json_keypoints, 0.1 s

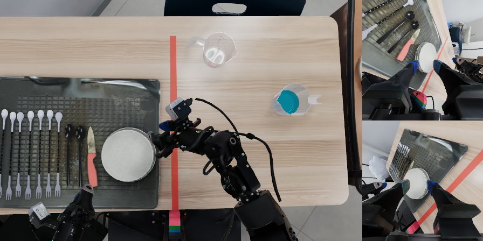R 322 48 136, 20 76 -62, 54 -61 -58, 39. L 170 222 129, 77 -13 -62, 47 -53 70, 35. Camera 295 11 857, 7 -4 -100, 1 -100 4
{"right": {"points": [298.8, -43.0, 210.1, 306.4, 66.2, 152.8, 338.2, 30.3, 118.7]}, "left": {"points": [76.8, 237.3, 203.6, 182.6, 207.2, 148.4, 156.9, 236.4, 110.1]}}

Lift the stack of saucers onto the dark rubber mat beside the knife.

{"done": true}
